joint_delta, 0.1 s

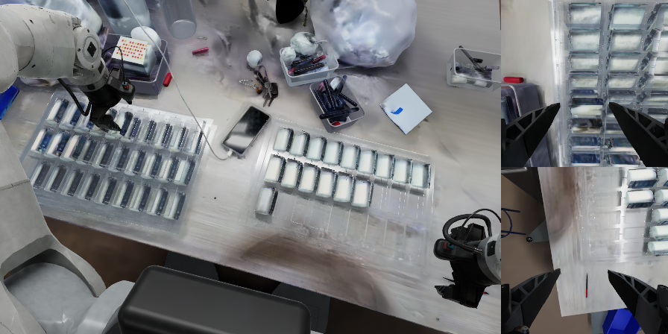R joints -113 70 53 -127 57 -13 17, 226 -399 155, 0 0 -100, 99 -11 0, 79. L joints 143 64 -77 -79 -68 -16 -39, 426 416 119, 1 -3 -100, -100 -4 -1, 79. Camera 89 -17 815, 36 9 -93, 24 -97 0

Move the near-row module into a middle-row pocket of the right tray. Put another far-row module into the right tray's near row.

R500500500500500500500501 L519493526540510473492501
